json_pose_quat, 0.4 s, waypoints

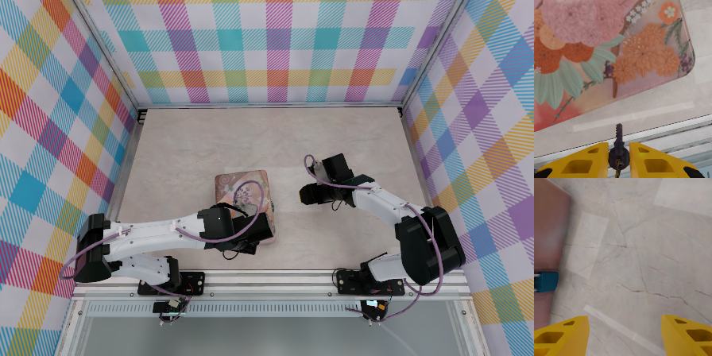R 272 -134 82, 31 45 -84, 34 -87 -35, 47. L 98 72 144, 28 -12 -95, -22 -97 6, 13. Camera -167 -3 959, 50 1 -87, 0 -100 -1
{"right": {"position": [0.272, -0.134, 0.082], "rotation": [0.211, -0.948, -0.137, -0.195], "gripper": 0.047}, "left": {"position": [0.098, 0.072, 0.144], "rotation": [0.046, 0.983, -0.104, 0.147], "gripper": 0.013}}

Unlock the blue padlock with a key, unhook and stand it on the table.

{"right": {"position": [0.275, -0.117, 0.090], "rotation": [0.266, -0.862, -0.301, -0.310]}, "left": {"position": [0.070, 0.110, 0.105], "rotation": [0.006, 0.992, -0.079, 0.103], "gripper": 0.000}}
